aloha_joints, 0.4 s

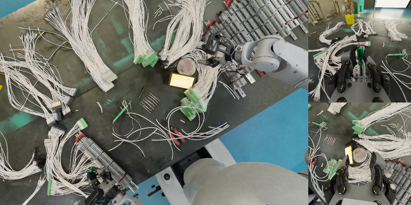R joints -68 -22 66 -110 -25 -12 39, 469 -251 231, 59 49 -64, 64 -77 0, 60. L joints -57 24 119 -113 7 39 63, 294 422 168, 95 28 -11, 28 -96 -1, 16. Camera 345 65 921, 8 -5 -100, -53 -85 0
[-1.001, 0.423, 2.084, -1.969, 0.125, 0.681, 1.102, 0.13, -1.194, -0.392, 1.159, -1.925, -0.438, -0.203, 0.689, 0.50]

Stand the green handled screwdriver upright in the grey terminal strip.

[-1.011, 0.434, 2.092, -1.956, 0.133, 0.676, 1.099, 0.00, -1.194, -0.392, 1.159, -1.925, -0.438, -0.203, 0.689, 0.50]
